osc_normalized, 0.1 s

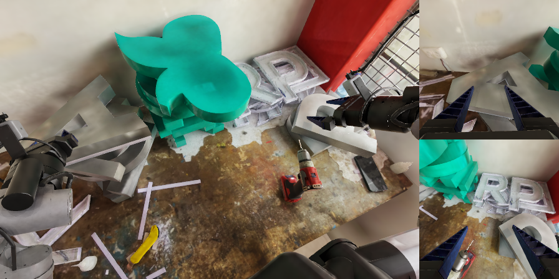R 362 -498 307, 77 7 -64, 10 -100 0, 103. L 678 254 363, 91 -2 -41, -2 -100 -1, 74. Camera 225 23 840, 40 -25 -88, -54 -84 0

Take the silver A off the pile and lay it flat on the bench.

[0.000, 0.002, -0.002, 0.000, 0.000, 0.000, -1.00, 0.033, -0.076, -0.003, 0.001, -0.004, 0.037, -0.73]
